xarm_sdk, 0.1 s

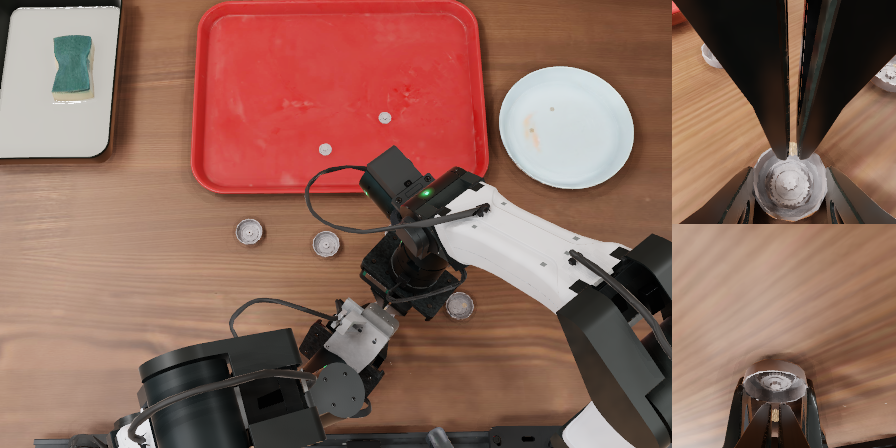R 184 -36 38, -26 26 -93, -65 -76 -2, 5. L 169 -22 12, 68 -57 -47, -64 -77 -1, 35. Camera 17 29 913, 30 0 -95, -2 -100 0
right.set_servo_cartesian([183.7, -36.0, 37.5, -178.5, 21.3, -40.3])
right.set_gripper_position(44)
left.set_servo_cartesian([169.1, -21.6, 12.1, -178.7, -62.2, -41.2])
left.set_gripper_position(311)

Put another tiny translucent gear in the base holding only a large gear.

right.set_servo_cartesian([181.7, -35.4, 37.0, -178.5, 21.5, -40.3])
right.set_gripper_position(0)
left.set_servo_cartesian([168.9, -21.6, 12.3, -178.9, -62.1, -41.1])
left.set_gripper_position(266)
